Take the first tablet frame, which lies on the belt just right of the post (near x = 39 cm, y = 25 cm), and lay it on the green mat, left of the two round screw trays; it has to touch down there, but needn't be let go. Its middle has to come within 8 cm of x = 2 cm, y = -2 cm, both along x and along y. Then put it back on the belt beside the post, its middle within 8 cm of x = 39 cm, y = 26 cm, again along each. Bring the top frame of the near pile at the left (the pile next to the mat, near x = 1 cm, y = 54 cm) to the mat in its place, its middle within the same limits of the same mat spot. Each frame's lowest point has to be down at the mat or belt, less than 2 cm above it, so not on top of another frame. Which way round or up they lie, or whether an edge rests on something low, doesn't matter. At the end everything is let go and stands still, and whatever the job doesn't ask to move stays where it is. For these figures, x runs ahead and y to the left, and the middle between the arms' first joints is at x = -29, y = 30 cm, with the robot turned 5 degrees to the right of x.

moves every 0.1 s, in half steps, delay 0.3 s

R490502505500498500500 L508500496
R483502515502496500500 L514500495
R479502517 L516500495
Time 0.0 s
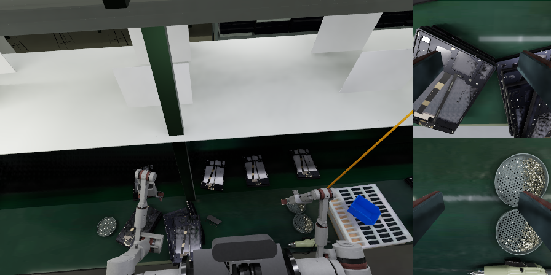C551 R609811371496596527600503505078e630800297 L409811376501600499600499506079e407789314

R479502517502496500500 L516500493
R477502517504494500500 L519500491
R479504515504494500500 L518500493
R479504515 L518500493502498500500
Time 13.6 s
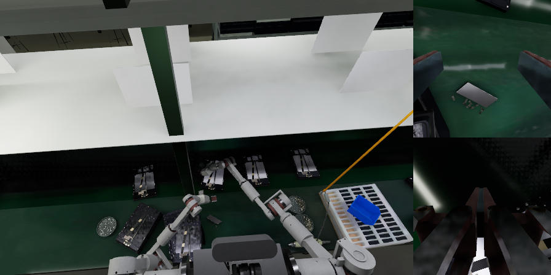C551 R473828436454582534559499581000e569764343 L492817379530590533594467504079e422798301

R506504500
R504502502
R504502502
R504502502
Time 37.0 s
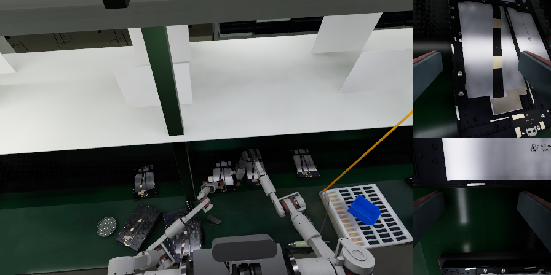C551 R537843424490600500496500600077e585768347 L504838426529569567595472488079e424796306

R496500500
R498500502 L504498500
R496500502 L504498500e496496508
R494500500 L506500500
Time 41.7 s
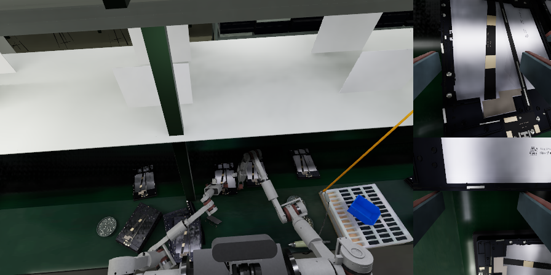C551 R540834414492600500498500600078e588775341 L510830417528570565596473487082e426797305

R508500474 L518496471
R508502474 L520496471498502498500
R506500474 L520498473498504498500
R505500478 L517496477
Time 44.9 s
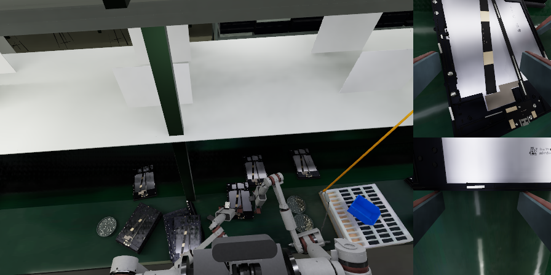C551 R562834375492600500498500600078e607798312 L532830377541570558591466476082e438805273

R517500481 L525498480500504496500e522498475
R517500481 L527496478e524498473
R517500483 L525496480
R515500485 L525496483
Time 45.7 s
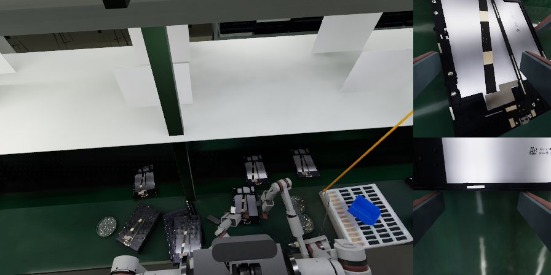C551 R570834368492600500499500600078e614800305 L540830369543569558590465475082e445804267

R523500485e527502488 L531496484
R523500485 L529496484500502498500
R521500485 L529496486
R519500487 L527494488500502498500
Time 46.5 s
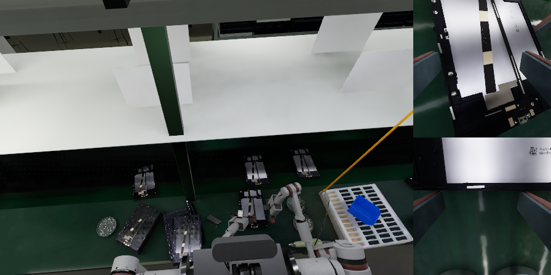C551 R580834362492600500499500600078e623801299 L550830363545570556589463474082e451803264

R515508491 L523502489
R513506491 L521502491
R511506491 L518502493
R508506493 L516502493
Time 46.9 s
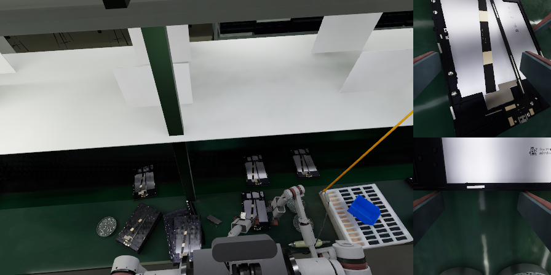C551 R584836360492600500499500600078e626802295 L554832361545570556589463474082e453802262

R506504494 L514500493500502498500
R504506496 L512502495
R502508496 L510504497
R500508496 L510504497e509498489
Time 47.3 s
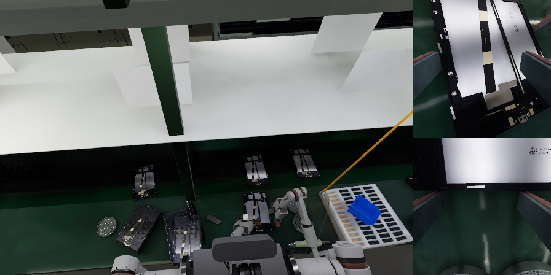C551 R587838358492600500500500600078e628802293 L557833360545569556589463473082e455802261

R500508496 L508504496e509498489
R500506498 L508504496
R500506498 L508502496
R500506498 L508500496
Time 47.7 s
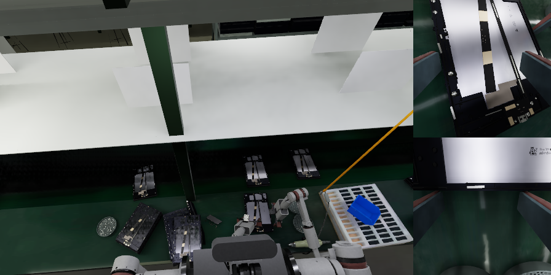C551 R588839358492600500500500600078e629802291 L558834359546569556589463473082e455802260

R500506498 L508502496
R500504498 L508500498
R498504498 L508500498
R498504498 L506500498
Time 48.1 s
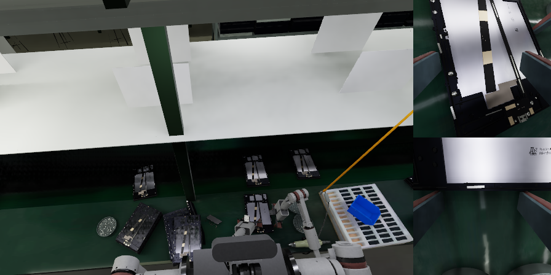C551 R589840357492600500499500600078e630802290 L559836358546569555589463473082e456801259

R498504498 L506500498
R498504498 L506500498
R498504498 L506500498
R498504498 L508500498
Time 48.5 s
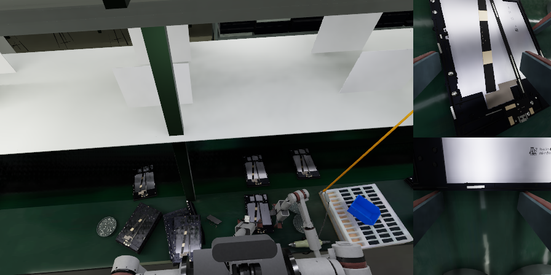C551 R589841357492600500499500600078e630802289 L559836358546569555589463473082e456801259

R498504500 L506500498
R496504500 L504500498
R496504500 L506500498
R496504500 L506500500
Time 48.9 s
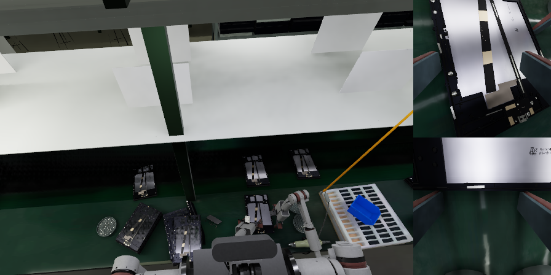C551 R590842357492600500499500600078e631802288 L560837358546569555589463473082e456801259

R496502500 L504498500500500498507
R496500498 L504498498
R496500498 L504498498
R496500500 L504496500
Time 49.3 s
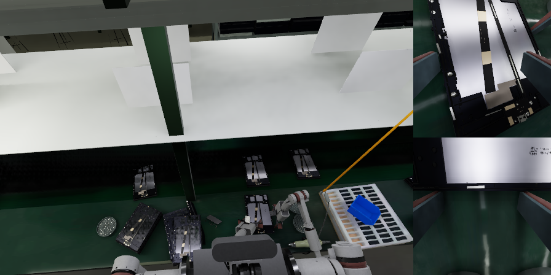C551 R590843357492600500499500600078e631802288 L560837358546569556589463473083e456801259

R496500500 L504498498
R496500500 L504498498
R496500500 L504498498
R496500498 L504498500
R494496500 L502494500
R492494502 L500490500
R490490501 L496486502
R488484503 L496482504
R484478507 L492476506
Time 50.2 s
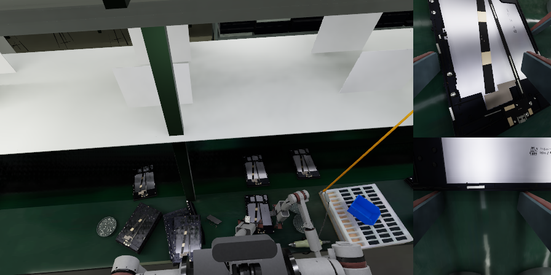C551 R590843357492600500500500600078e631802288 L560837358546569556589463473084e456801259

R482474507 L490472505
R475472511 L483470509
R471474514 L479470511
R469484514 L479480513
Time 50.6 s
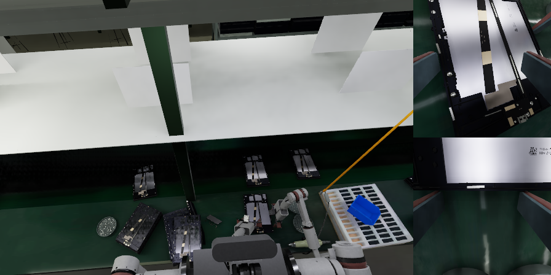C551 R587839357492600499499501600078e629802291 L558834358546570555589462474084e455802259

R471492514 L479490513
R471494512 L479494511
R471494514 L479492513
R471494514 L479494513502500500500
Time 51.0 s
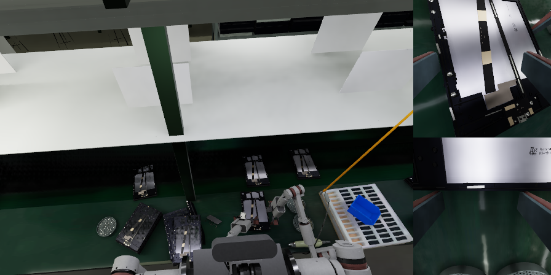C551 R582835360492600499499500600078e625802297 L553830361546570555589462473084e453802261

R469496514 L479494513
R475496511 L483496509
R477498511 L483496511500500500500
R473500514 L481496513500498502500
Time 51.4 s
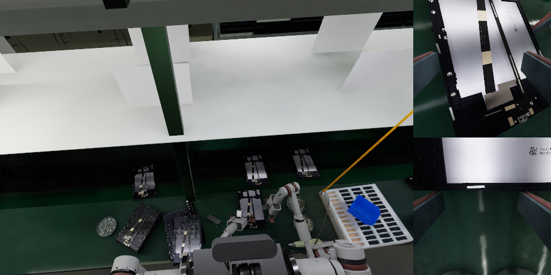C551 R577834362492600499498501600078e621801300 L547829364546569556589462474084e450803262

R469498514 L479496513
R471498514 L479498513
R471500514 L479498515
R471500514 L479498515
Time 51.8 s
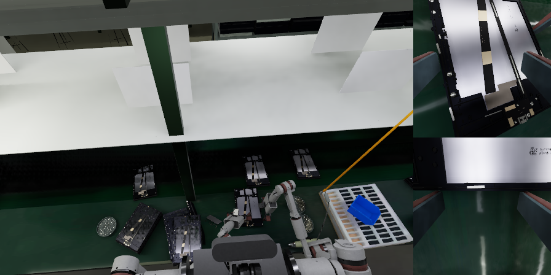C551 R572834365492600499498501600078e617801303 L543829366544570556590464475084e448804263

R471498514 L479498513502500500500
R475498513 L483498511
R477498517 L485498513
R477500519 L485496517
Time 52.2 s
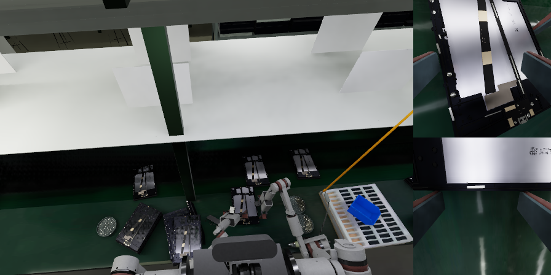C551 R567834368492600499498501600078e613800306 L538829369544570556590464475084e445804265

R475500520 L483496519502498500500
R475498520 L483498519
R477498519 L485498517e479502523
R477498521500498502500 L483498519e476502525
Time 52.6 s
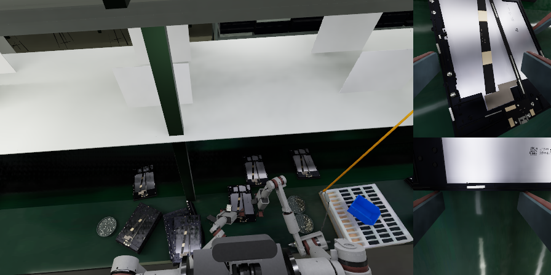C551 R563834371492600499498501600078e610799310 L533829372543570557590464475084e442805266

R475498520 L483498519
R479498517 L485498515
R481500519 L487498517502498502500
R481500523 L489498521
